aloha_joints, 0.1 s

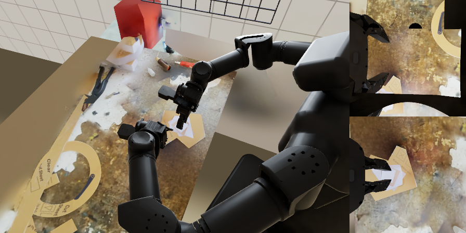R joints -69 -11 86 -70 -140 38 -71, 447 46 31, 10 3 -99, 22 -98 -1, 34. L joints -78 67 -91 -105 160 27 74, 419 275 79, 0 1 -100, 34 -94 -1, 108. Camera 106 524 942, 36 -44 -82, -78 -63 0
[-1.366, 1.164, -1.589, -1.834, 2.785, 0.476, 1.294, 1.00, -1.206, -0.194, 1.494, -1.223, -2.451, 0.657, -1.232, 0.32]

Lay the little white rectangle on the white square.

[-1.367, 1.162, -1.588, -1.833, 2.787, 0.478, 1.294, 1.00, -1.206, -0.194, 1.494, -1.223, -2.451, 0.657, -1.232, 0.20]
